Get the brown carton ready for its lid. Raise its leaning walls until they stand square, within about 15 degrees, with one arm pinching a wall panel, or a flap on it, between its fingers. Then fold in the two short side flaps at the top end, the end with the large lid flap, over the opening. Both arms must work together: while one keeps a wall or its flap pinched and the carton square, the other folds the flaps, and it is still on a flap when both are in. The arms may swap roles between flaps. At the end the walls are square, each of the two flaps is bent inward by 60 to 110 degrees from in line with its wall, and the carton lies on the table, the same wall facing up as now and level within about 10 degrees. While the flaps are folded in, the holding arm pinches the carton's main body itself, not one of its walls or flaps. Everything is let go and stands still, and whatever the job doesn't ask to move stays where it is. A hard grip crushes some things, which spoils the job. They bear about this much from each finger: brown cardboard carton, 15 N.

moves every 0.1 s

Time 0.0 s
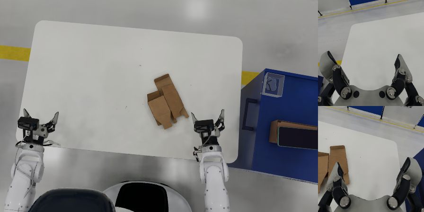C580 R550791301497516599598481506116e552763161 L385793302511519597598515486117e373761165

R496502496498501504460 L505501501498501500500
R493503493497501509460 L509502503496501501500
R489505489496502514460 L516501506495502501500
R488507486494503517460 L519500507494502502500
R485507485494502518460 L520500507493503502500
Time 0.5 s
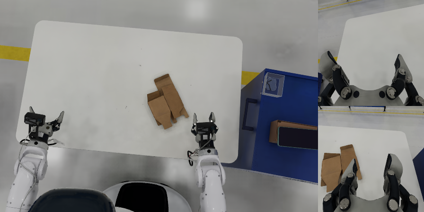C580 R545794296495523597600503504052e548763157 L391795304512530595597515483117e373762168

R486507486494502517473 L521500507493503501500
R486508486494503517489 L520501507493503501500
R486507486494503517500 L520501507493503502500
R486508486494503517500 L520501508494502502500
R487508486494503518500 L521501508494502501500
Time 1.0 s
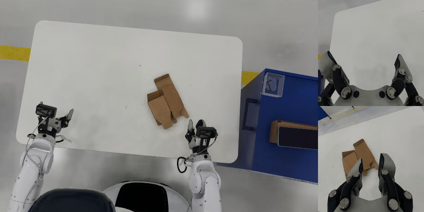C580 R537798289491531595594535498033e541763151 L400797307515543589596516476117e373764174

R486509486494503518500 L521502507493503501500
R486509487494503517500 L521501507493503501500
R486510488494502517500 L521501508493503501500
R487510488494503517500 L521503508493503501500
R487511488493503517500 L520504507493502502500
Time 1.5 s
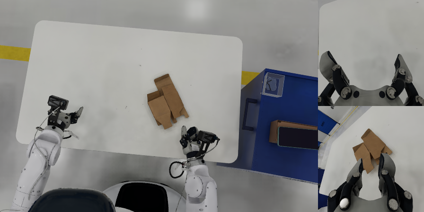C580 R528803282484538591577562488033e534763148 L410800310517556581594514470117e376766183

R486511488493503518500 L520505507493502502500
R487512490494503517500 L520505507493503501500
R487513490494503517500 L519506507493503501500
R487516491493503518500 L519507507493502501500
R487517492493503518500 L519507507493502501500
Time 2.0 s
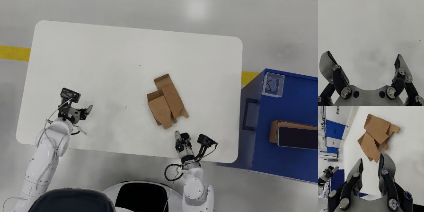C580 R520809277474541588552582477033e528763147 L419803312518567572593512465117e381767193

R488518495494503517500 L518508506493503501500
R489518498494503517500 L518510506492503501500
R490518501494502517500 L516513506492502502500
R491519503494502517500 L515513506493502502500
R495516505494503514500 L510513503494502501500
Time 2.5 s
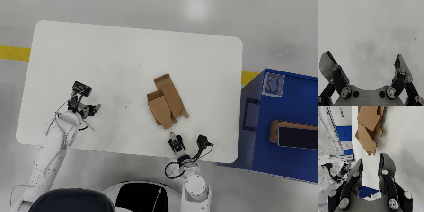C580 R514818276465541584524591466033e524765150 L427810315519577561591510459117e386767203

R497513506495502512500 L505512502495502501500
R499506505498501506500 L502507501497501501500
R501503502 L502501501
L502500500
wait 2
R496506513
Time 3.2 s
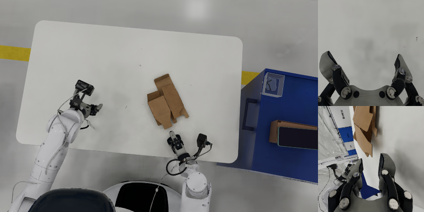C580 R513821278463541583517591462033e523767154 L428812315519579558590509458117e387767205

R490512525
R485508532
R484504533
R490500520
R496499507
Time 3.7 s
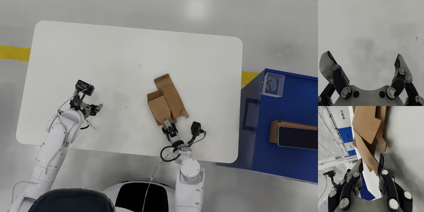C580 R508824291463541584517591463033e522770165 L428812315519579558590509458117e387767205

hold
hold
hold
hold
R500490500500500500472
R499479499500500500472
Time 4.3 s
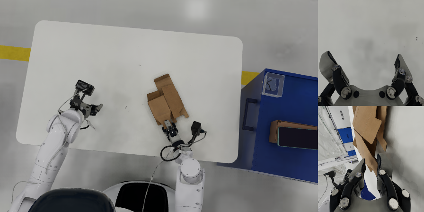C580 R508822291463541583517591462015e522770165 L428812315519579558590509458117e387767205

R498483499501500500483
R498494499
hold
hold
hold
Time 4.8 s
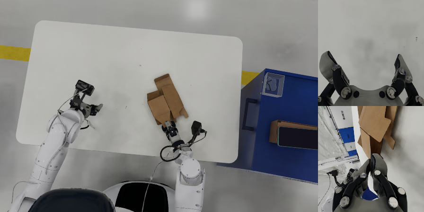C580 R508819291463541584517591463002e521770163 L428812315519579558590509458117e387767205

R499500499500500500511
R500500499500500500511
R500500500500500500508
hold
hold
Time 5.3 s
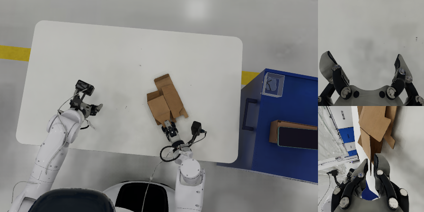C580 R508819291463541584517591463012e521770163 L428812315519579558590509458117e387767205

hold
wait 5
R500500500500500500492
R500500500500500500492
hold
hold
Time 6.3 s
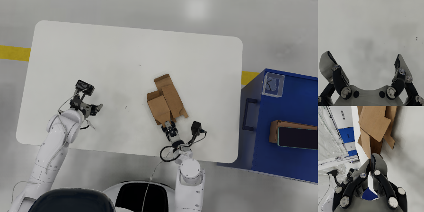C580 R508819291463541584517591463002e521770163 L428812315519579558590509458117e387767205

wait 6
R491500496500496500500 L499502500
R483500492500491500500 L499503500
R473500487500487500500 L500506500
R468501484500484500500 L500508500
R465501482500483500500 L500509499
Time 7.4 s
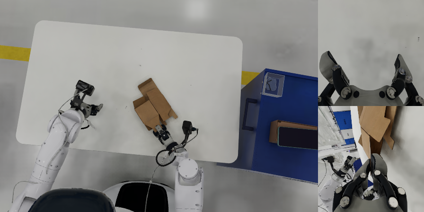C580 R496819285447540574523591467002e525770163 L427814316519579559590509458117e387767205

R466501483500483500500 L500509499
R465500484500483500500 L501509498
R466500485500483499500 L501509498
R466500484500483500500 L500508498
R466500484500483500500 L500507498
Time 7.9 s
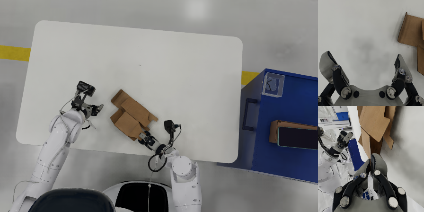C580 R478819276427541555532591475002e529770166 L427817316519579559590509458117e387767205

R471500487500485500500 L500516498
R477500490501488500500 L500525498
R489500496501494499500 L500520497
R497501499 L500508497
hold
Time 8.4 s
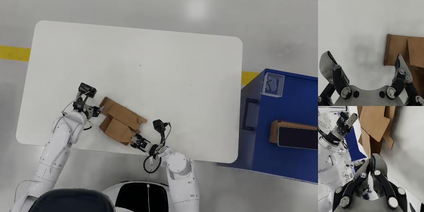C580 R470819272420541545536591480002e531771170 L427824315519579558590509458117e388767205

hold
hold
L502505499
L502510499500501499500
L503513499
L502513499499501500500
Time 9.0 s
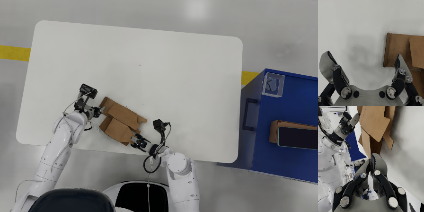C580 R470819272420541544536591480002e531771170 L428828315520579558590509457117e389767205

L503511500
L502509501500501500500
L502510501
L501508500
L499506498
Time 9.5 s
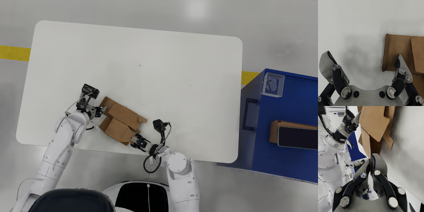C580 R470819272420541544536591481002e531771170 L429830316521578559590508456117e390767206

L498506497
L498505496
L498504496
L498503496
L499503496
L499503497
L499504497
L499504497
L498504497
L498505497
L499504497
L499504498
R502494502 L499503498
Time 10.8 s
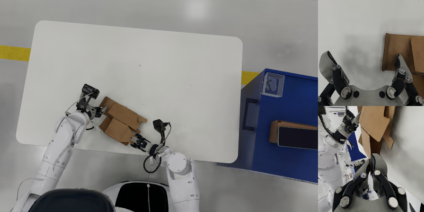C580 R470819272420541544536591480002e531771170 L430830316521578559589508456117e390767206

R505489504 L499503497
R508482510 L499502498
R510478514 L499501498
R512479519 L498501498
R512482521 L498501498
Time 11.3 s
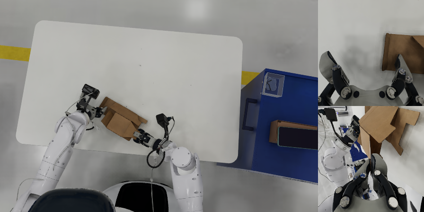C580 R474811278420541544536591480002e533771174 L430830316521579558589508456117e390767206

R513486523 L498501499
R514489524 L498501499
R513494521 L498501499
R511496517 L498501499
R506498510 L498501499
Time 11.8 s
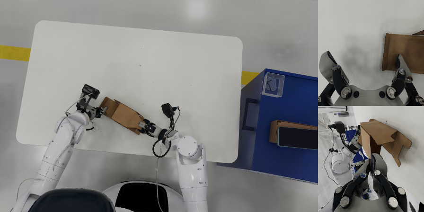C580 R480808287420541544536591480002e535772182 L430830316521579558589508456117e390767206

R503498504 L499501499
R501498501
R501499501
R501499501
R501498501
R501499501
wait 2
L499500500
L503481506493505499500
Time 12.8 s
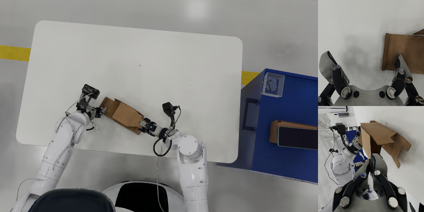C580 R480808288420541544536591480002e535772182 L430830314522581555589507454117e390767208

L508462513486509498500
L507443522489505501500
L507439520492501504500
L516453511491500505500
L519466506490500507500
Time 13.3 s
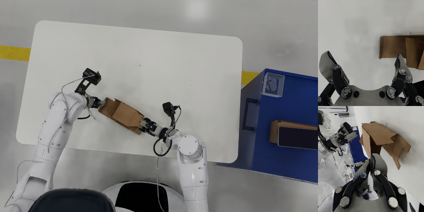C580 R480807288420541545536591481002e535772183 L432810318518593532586501449117e394760224

L525485497488501507500
L527495493488501507500
L524507492488501507500e519480525
L520513494489501507500e517479524
L509508498494500505500
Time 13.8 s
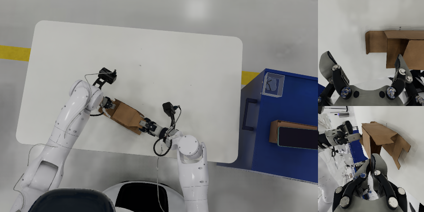C580 R480807288420541545536591481002e535772183 L442813313505599510586501448117e404752236

L506499502
L503496503
L503496503
L503496503
L503496503
L503497502
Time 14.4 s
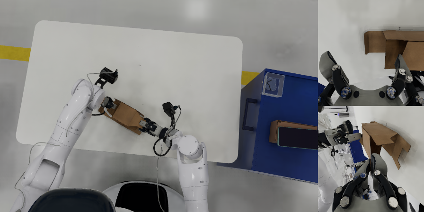C580 R480808288420541545536591481002e535772183 L442813313504599509586501449117e405751237

L502498502
L502498501
hold
hold
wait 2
R500501500 L500516498497500502500
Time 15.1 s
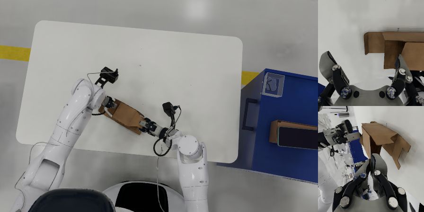C580 R480808288420541545536591481002e535772183 L443813314505599509586501448117e406750237

R500502500 L501531496493499503500
L495533488490500506500
L490526484490500507500
L488518481491500506500
L487512478493500504500
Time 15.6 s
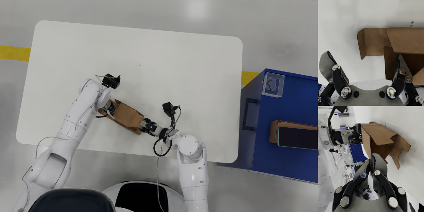C580 R480808288420541544536591480002e535772183 L440825307496600494586500449117e412746240

L489507481493500504500
L491507483492500505500
L495503491495500503500
L493500500499501503500
L495501501
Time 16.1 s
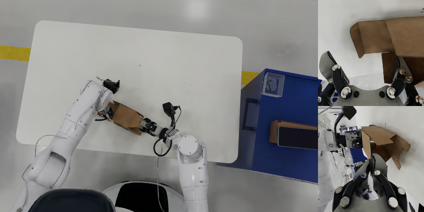C580 R480808288420541544536591480002e535772183 L438827302492599486586500449117e410745241

L497500501
hold
hold
hold
R499500500499500501524 L501484507507497496500
R499501500500500501524 L502468514514493492500
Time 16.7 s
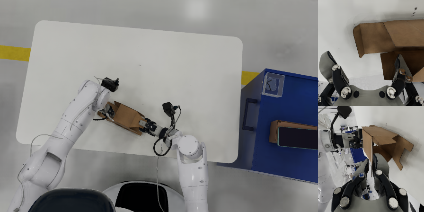C580 R480808288420540544535592480015e535772183 L439822304497600492588499453117e405746241

R492504503501499503516 L499464528521497492500
R486506506503499506500 L508466535524500488500
R479508509504499508500 L515479544526500487500e477504492
R477510510504499509500 L517495548525500487500e489504494
R481508508503499508500 L511516532523500489500
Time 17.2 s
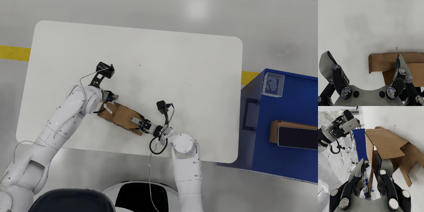C580 R472811292415527545525596488025e530772188 L446811326519591537589501454117e391749237

R487507506501499505500 L505529518521499489500
R493504503 L500525502510500494500
R497501501 L496512496
L498501500
L498500500
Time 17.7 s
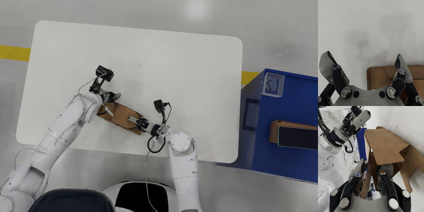C580 R469812293414525545522597488025e528772191 L447818328525584549589500454117e389754231

hold
hold
hold
hold
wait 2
R500500500500500500480
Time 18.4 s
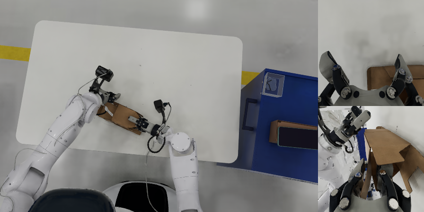C580 R469812293414525545522597488021e528772191 L446818328525583549589500454117e389754231

R499501501500500500480
R499501501500500500489
hold
R501502499
R501502499
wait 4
L492500489500498500500
L484499478
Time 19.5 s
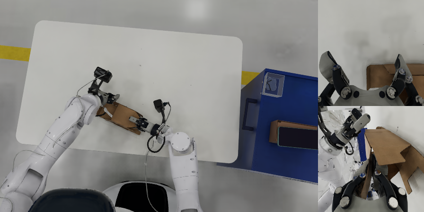C580 R469812293414524545521597489004e528772191 L444818325524583550589500455117e387755229

L489501474
L497501476
L502501477
L501501479
L496491480
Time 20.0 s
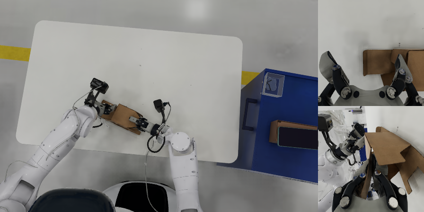C580 R469812293414524545521597489004e528772191 L442817314524583550590500456117e378758220

L490480480
L479479472
L471483462
L473499462
L479510468
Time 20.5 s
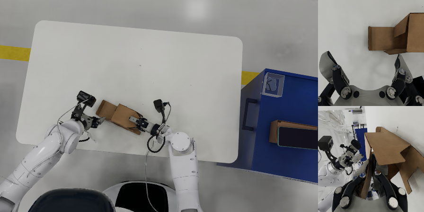C580 R469812293414524545521597489004e528772191 L430811299524583550589501455117e365756209

L492522484
L500529500e511509495
L512520516e522511509
L519508524
L519499523
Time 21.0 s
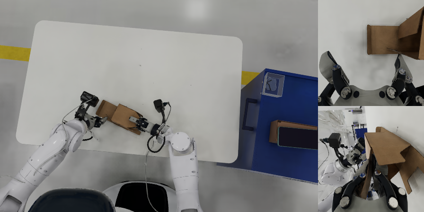C580 R469812293414524545521597489004e528772191 L433819303524583550590500456117e370759209

L517499515
L513500508
L511499506
L509500505
L508501504
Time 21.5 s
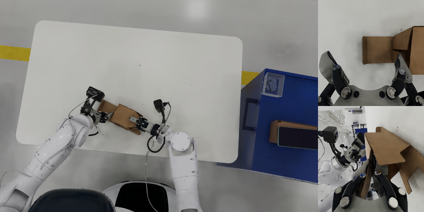C580 R469812293414524545521597489004e528772191 L438819307524583550590500455117e375760214

L505500502
L503500501
L502500501
hold
hold
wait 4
